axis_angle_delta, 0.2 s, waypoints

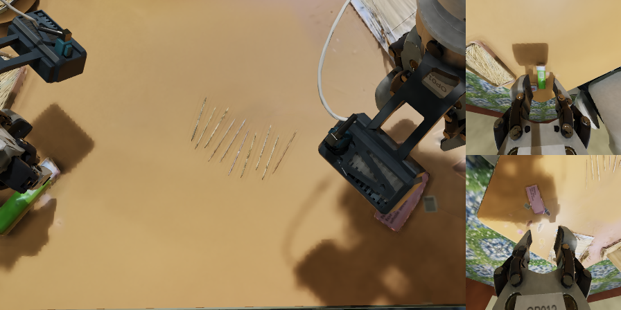R 328 -215 75, -17 18 -97, 70 71 1, 45. L 294 160 55, 1 0 -100, -64 -77 -1, 41. Camera 149 -203 714, 22 23 -95, 5 -97 -22

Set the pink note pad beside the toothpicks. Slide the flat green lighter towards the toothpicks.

right position: -1.3 0.5 -1.1; rotation: -0.15 -0.16 0.98 8.5; gripper: 4.4
left position: -0.2 -0.1 -0.1; rotation: -0.61 0.41 0.68 0.5; gripper: 4.0
